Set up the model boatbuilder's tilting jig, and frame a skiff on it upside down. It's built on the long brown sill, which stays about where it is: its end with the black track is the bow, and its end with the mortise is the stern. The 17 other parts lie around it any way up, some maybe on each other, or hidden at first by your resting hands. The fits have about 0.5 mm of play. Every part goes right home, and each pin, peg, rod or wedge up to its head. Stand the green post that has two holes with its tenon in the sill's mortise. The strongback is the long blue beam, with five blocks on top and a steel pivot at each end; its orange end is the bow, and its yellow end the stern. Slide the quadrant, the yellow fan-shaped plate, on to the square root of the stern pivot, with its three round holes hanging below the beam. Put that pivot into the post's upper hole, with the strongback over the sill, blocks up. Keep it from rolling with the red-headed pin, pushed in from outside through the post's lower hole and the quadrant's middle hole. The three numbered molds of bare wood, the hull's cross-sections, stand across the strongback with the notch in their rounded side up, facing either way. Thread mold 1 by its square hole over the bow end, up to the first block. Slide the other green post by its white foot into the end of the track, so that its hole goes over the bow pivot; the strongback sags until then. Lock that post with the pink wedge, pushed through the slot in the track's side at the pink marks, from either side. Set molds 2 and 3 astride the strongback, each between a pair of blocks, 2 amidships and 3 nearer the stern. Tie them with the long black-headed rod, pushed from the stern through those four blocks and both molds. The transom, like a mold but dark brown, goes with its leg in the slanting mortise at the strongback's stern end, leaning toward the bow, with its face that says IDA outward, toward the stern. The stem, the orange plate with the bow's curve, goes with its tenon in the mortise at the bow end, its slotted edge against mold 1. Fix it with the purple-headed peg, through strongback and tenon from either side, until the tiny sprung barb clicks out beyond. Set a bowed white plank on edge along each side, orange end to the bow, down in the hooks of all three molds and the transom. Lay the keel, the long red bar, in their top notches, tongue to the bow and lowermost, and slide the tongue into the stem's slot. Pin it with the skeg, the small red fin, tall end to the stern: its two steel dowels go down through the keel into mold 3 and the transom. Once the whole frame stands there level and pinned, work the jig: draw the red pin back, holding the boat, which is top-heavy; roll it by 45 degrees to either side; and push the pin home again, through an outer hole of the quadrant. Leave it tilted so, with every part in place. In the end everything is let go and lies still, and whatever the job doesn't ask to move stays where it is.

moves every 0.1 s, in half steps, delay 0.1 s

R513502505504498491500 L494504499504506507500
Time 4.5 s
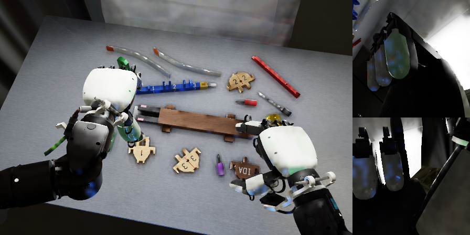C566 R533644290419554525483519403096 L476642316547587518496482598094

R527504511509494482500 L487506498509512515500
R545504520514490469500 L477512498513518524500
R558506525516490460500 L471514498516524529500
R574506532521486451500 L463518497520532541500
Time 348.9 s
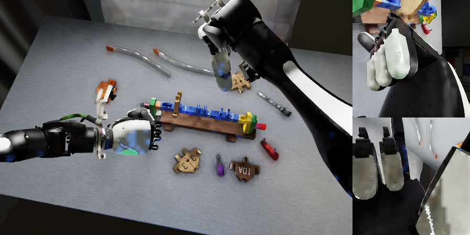C566 R532649347485595472497471404090 L474676322510588547599497485047

R586588562534508497500 L499490504500500500532
R581586557533506500500 L501492504502500500525
R567580548527502501500 L499494504502498502526
R558574537522500500500 L499494504500498502519
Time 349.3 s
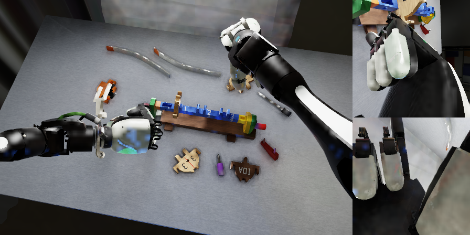C566 R545666358482598494493493401089 L474675322509588547599498485075

R535566522516500499500 L501494504500500500517
R518560511507496496500 L501494506502500500513
R505548505504496497500 L499498504502498500509
R495540503 L500498502500498500507
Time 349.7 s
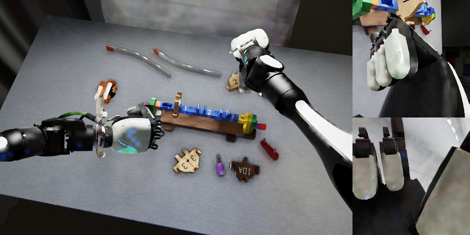C566 R550678361481598502492501400089 L474674323509587548599498485087

R498524500 L500500500498500500505
R500510500 L500500500500500502505
hold
hold
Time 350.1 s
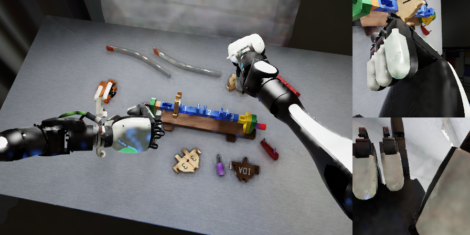C566 R550680361482598502493501400089 L474675323508587548599499485088

hold
hold
R500510500
R498522500498500498500
R500528498
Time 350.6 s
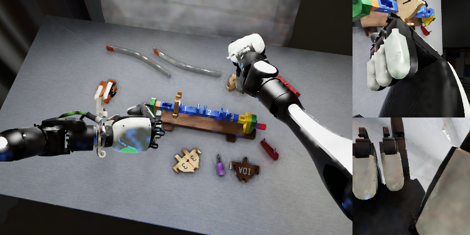C566 R550681362483598502493501400089 L474674323508587548599499485088

R496526499
R498520498
R500514500
R502510500
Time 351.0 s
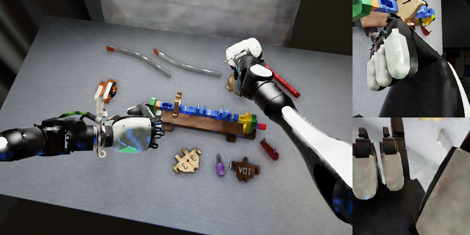C566 R549685361482598501493500400089 L474674323508587548599499485088

R500508500
R500504498
hold
hold
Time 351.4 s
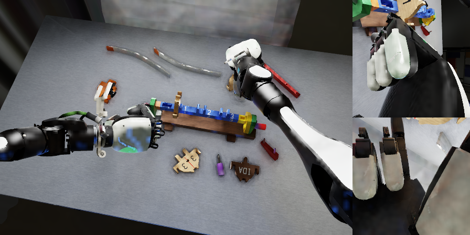C566 R549686362483598501493500400089 L474674323508587548599499485088

hold
hold
R500502500500500500460
R500502500500500500460
R502502500500500500460
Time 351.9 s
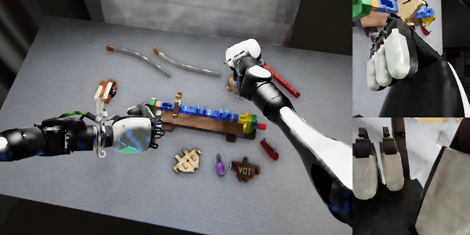C566 R549686362483598502493500400067 L474674323508587548599499485088

R502502498500500500460
R502502498500500500460
R502502498500500500460
R500498500
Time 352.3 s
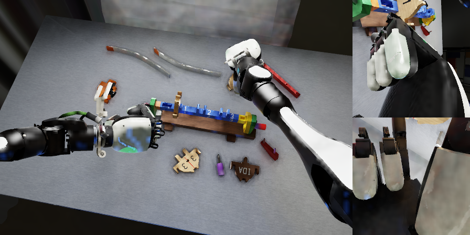C566 R549686362482598502493501400067 L474674323508587548599499485088

R502494500
R500484500
R500476502
R500470502
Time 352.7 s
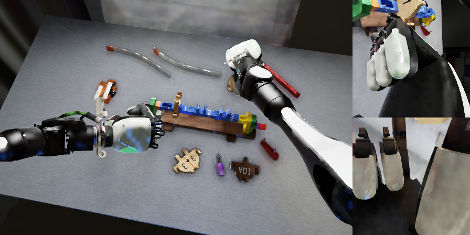C566 R550685360483599500493499400067 L474674323508587548599499485088

R499462506
R499466506
R499474506
R499484504
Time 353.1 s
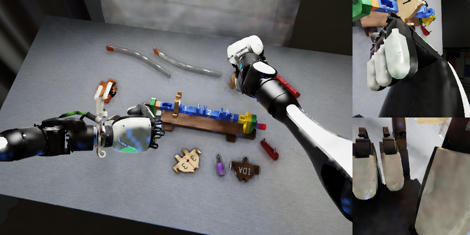C566 R550681361483599501493499400067 L474674323508587548599499485088

R499490504
R499490504
R499490504
R499490504
